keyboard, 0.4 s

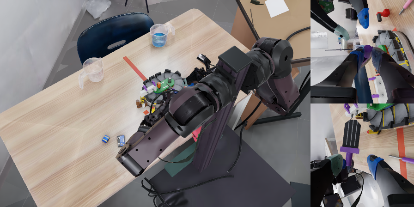R 121 932 671, -85 52 -5, 50 84 19, 36. L 88 938 631, 48 30 83, -2 94 -33, 11. Camera 1105, 0 85 53, 100 0 0

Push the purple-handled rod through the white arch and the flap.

R> d8 f22 s4 i11 q11 j3 x2 L> a37 r21 w5 k5 q9 l12 x11
